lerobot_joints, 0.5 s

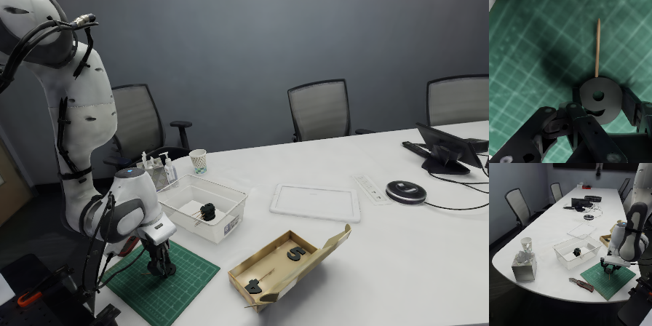R joints 4 47 -4 -141 -7 190 60, 406 14 16, 1 1 -100, 80 60 1, 45. Camera 125 -531 631, 72 52 -46, 55 -83 -9
{"j1.pos": 3.6, "j2.pos": 47.1, "j3.pos": -3.6, "j4.pos": -140.9, "j5.pos": -6.8, "j6.pos": 189.6, "j7.pos": 59.6, "grip.pos": 51}

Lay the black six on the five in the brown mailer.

{"j1.pos": 4.5, "j2.pos": 46.3, "j3.pos": -4.0, "j4.pos": -141.5, "j5.pos": -6.5, "j6.pos": 189.1, "j7.pos": 59.8, "grip.pos": 6}
